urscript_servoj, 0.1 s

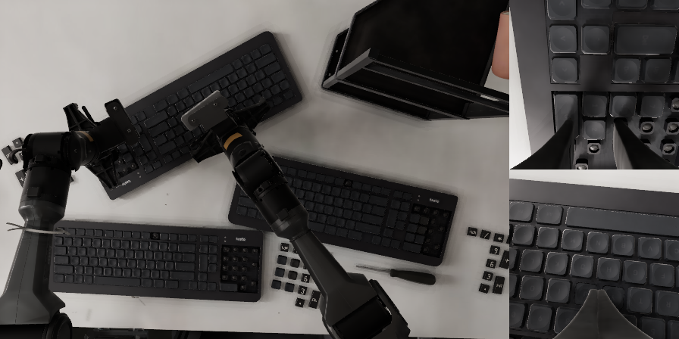R joints 41 147 -127 1 40 0, 491 96 25, 42 34 -84, 62 -78 0, 0. L joints 1 125 -90 -2 58 64, 424 313 28, 0 1 -100, -87 -49 0, 30. Camera 470 14 872, -10 2 -99, 3 -100 -2
servoj([0.7197, 2.5604, -2.2079, 0.0138, 0.6958, -0.0005]) # right
rq_move(255) # right
servoj([0.0138, 2.1821, -1.5646, -0.0382, 1.0135, 1.1238]) # left
rq_move(178) # left

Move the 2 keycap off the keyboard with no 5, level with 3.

servoj([0.7200, 2.5855, -2.1832, 0.0134, 0.7192, -0.0020]) # right
servoj([0.0333, 2.1889, -1.5707, -0.0413, 1.0186, 1.1493]) # left
rq_move(176) # left
